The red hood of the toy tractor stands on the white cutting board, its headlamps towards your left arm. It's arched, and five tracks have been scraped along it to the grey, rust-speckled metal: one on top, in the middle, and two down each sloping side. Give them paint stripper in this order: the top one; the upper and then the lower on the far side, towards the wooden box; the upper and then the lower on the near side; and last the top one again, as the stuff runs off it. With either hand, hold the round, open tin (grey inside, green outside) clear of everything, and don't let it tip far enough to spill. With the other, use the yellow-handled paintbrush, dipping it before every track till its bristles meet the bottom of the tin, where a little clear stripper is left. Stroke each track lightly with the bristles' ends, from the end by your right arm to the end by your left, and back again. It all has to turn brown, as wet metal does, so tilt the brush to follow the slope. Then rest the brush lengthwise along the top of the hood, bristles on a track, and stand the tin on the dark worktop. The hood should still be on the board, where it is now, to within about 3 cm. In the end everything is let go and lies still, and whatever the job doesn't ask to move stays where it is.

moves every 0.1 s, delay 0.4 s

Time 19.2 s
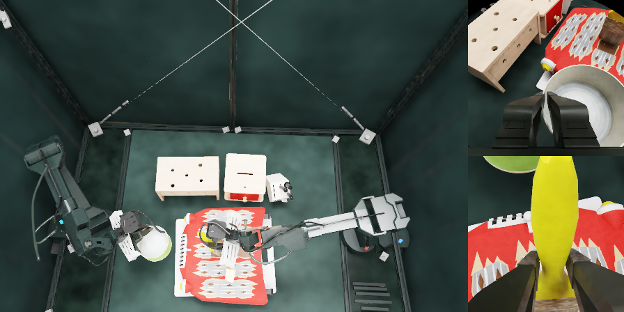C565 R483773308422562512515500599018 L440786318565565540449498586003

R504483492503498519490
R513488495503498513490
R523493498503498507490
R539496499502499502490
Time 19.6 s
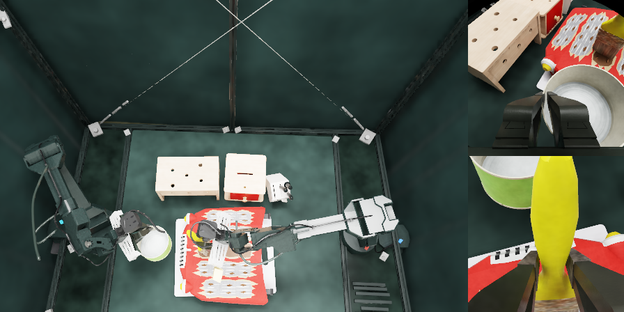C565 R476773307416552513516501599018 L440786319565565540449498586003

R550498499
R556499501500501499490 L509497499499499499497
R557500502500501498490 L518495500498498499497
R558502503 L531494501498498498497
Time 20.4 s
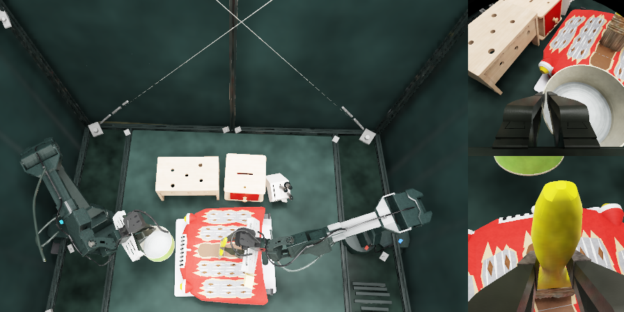C565 R501772304411544513514500599019 L445785318564565540448500585003

R550505503500501497490 L545496500499501498497
R532484507499502498490 L545495501
R515464511498502499490 L545494501
R498453510498500497490 L545494500499500497497
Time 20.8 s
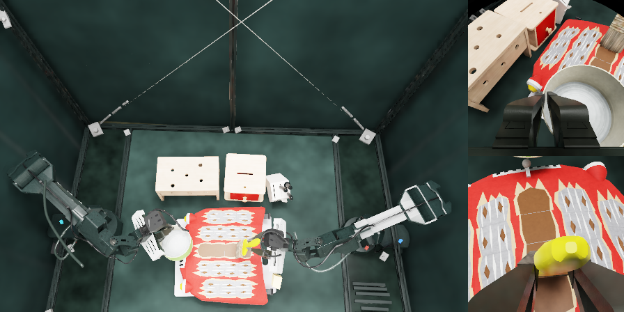C565 R521773304412546513514498599018 L461785319564566540447499585003

R488447507497499495490 L544493500499500497497
R481447506497498492490 L540497500500501498497
R476447504496497491490 L536499499500501500497
R473447505496497491490 L527502498500501501497
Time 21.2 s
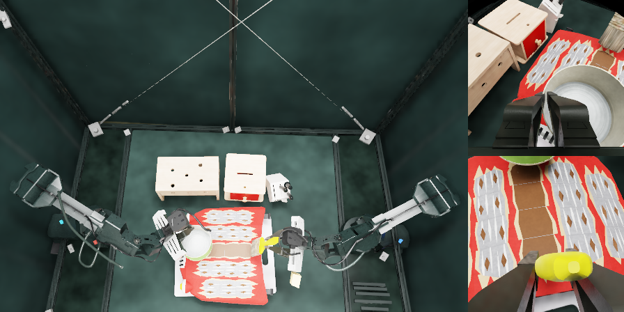C565 R529766306414550512513498599018 L477785319564566540447500585003

R471448505497497491490 L519503496500501501497
R467453505497497492490 L509500498
R462459504497497493490 L503497498
R459471505498499496490 L501493500
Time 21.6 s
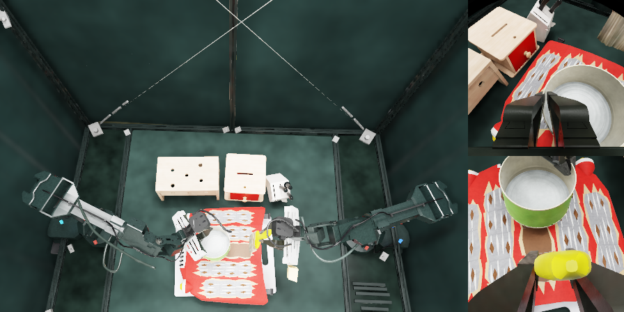C565 R523752306420559508508497600018 L488786319564566540448498585003

R457479505 L500493500
R465498505499500500490 L500492499
R472513505 L499493501
R486523504 L500493500
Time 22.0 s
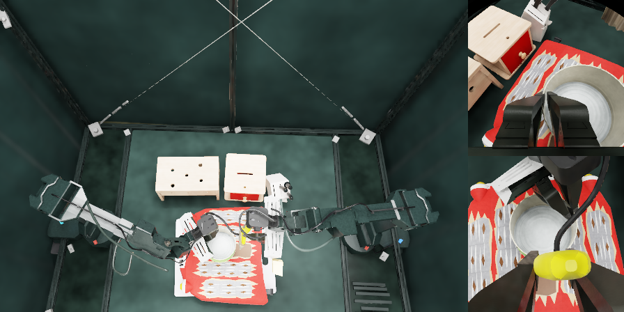C565 R508738307428569503503499600018 L492789318562567540449496586003

R496531505 L499495500
R501538501 L499495500
R501541500500500502490 L499497500
R501536499
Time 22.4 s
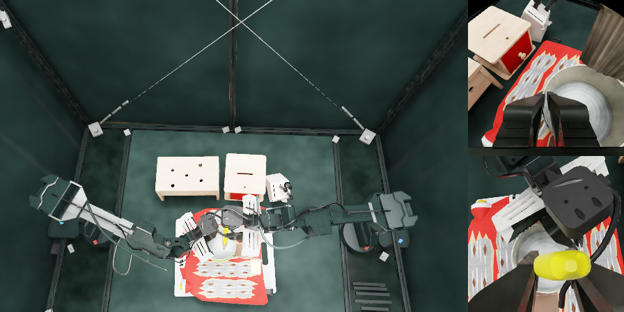C565 R498741307429570503503499600018 L492788318563567540449497586003

R501529496500498501490
R502511498
R503499499
R503499499
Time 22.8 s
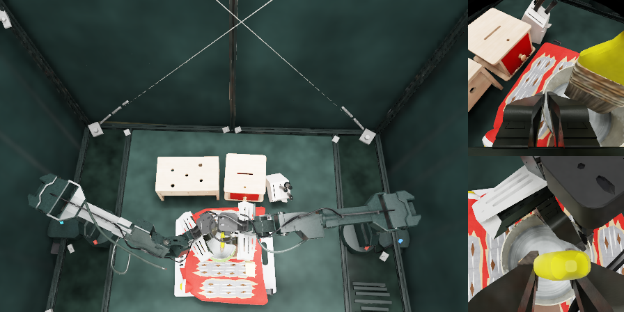C565 R496761307430571503503499600018 L492787318564566540449498586003

R503498499
R502499500
R503497499
R502499499
